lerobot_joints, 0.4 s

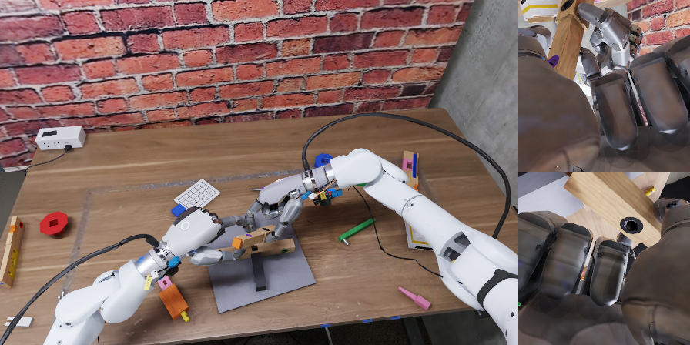R joints -11 -29 -50 -55 10 51 59, 464 -7 137, -58 36 -73, -66 -74 16, 24, tips -56 -149 229, -54 -181 230, -26 -147 132, -5 -150 127, 11 -158 120. L joints 54 45 21 -92 41 -48 18, 445 40 166, 18 -69 -70, 77 -34 54, 35, tips -74 146 217, -74 191 218, -34 149 119, -14 153 120, 4 157 115. Camera 41 66 873, 64 -10 -76, -15 -99 0
{"right_j1.pos": -11.0, "right_j2.pos": -29.2, "right_j3.pos": -49.9, "right_j4.pos": -54.7, "right_j5.pos": 9.8, "right_j6.pos": 51.4, "right_j7.pos": 58.8, "right_grip.pos": 26, "right_thumb_x.pos": -56.0, "right_thumb_y.pos": -148.8, "right_thumb_z.pos": 229.5, "right_index_x.pos": -53.8, "right_index_y.pos": -180.8, "right_index_z.pos": 229.9, "right_middle_x.pos": -26.2, "right_middle_y.pos": -147.2, "right_middle_z.pos": 132.5, "right_ring_x.pos": -5.1, "right_ring_y.pos": -149.9, "right_ring_z.pos": 127.1, "right_little_x.pos": 11.4, "right_little_y.pos": -158.2, "right_little_z.pos": 120.4, "left_j1.pos": 53.9, "left_j2.pos": 44.6, "left_j3.pos": 21.2, "left_j4.pos": -92.3, "left_j5.pos": 40.9, "left_j6.pos": -47.6, "left_j7.pos": 18.4, "left_grip.pos": 37, "left_thumb_x.pos": -74.3, "left_thumb_y.pos": 146.3, "left_thumb_z.pos": 217.1, "left_index_x.pos": -73.6, "left_index_y.pos": 190.7, "left_index_z.pos": 217.6, "left_middle_x.pos": -33.8, "left_middle_y.pos": 149.2, "left_middle_z.pos": 119.5, "left_ring_x.pos": -14.3, "left_ring_y.pos": 153.1, "left_ring_z.pos": 119.5, "left_little_x.pos": 3.8, "left_little_y.pos": 157.1, "left_little_z.pos": 114.6}

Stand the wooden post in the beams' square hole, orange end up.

{"right_j1.pos": -10.3, "right_j2.pos": -29.7, "right_j3.pos": -51.6, "right_j4.pos": -55.0, "right_j5.pos": 10.5, "right_j6.pos": 51.4, "right_j7.pos": 57.7, "right_grip.pos": 0, "right_thumb_x.pos": -56.1, "right_thumb_y.pos": -148.8, "right_thumb_z.pos": 229.5, "right_index_x.pos": -53.9, "right_index_y.pos": -180.8, "right_index_z.pos": 229.9, "right_middle_x.pos": -26.2, "right_middle_y.pos": -147.2, "right_middle_z.pos": 132.4, "right_ring_x.pos": -5.1, "right_ring_y.pos": -149.9, "right_ring_z.pos": 127.1, "right_little_x.pos": 11.4, "right_little_y.pos": -158.2, "right_little_z.pos": 120.4, "left_j1.pos": 51.7, "left_j2.pos": 41.9, "left_j3.pos": 20.8, "left_j4.pos": -89.2, "left_j5.pos": 57.5, "left_j6.pos": -51.2, "left_j7.pos": 34.9, "left_grip.pos": 38, "left_thumb_x.pos": -74.3, "left_thumb_y.pos": 146.3, "left_thumb_z.pos": 217.1, "left_index_x.pos": -73.6, "left_index_y.pos": 190.7, "left_index_z.pos": 217.6, "left_middle_x.pos": -33.8, "left_middle_y.pos": 149.2, "left_middle_z.pos": 119.5, "left_ring_x.pos": -14.3, "left_ring_y.pos": 153.1, "left_ring_z.pos": 119.5, "left_little_x.pos": 3.8, "left_little_y.pos": 157.2, "left_little_z.pos": 114.6}
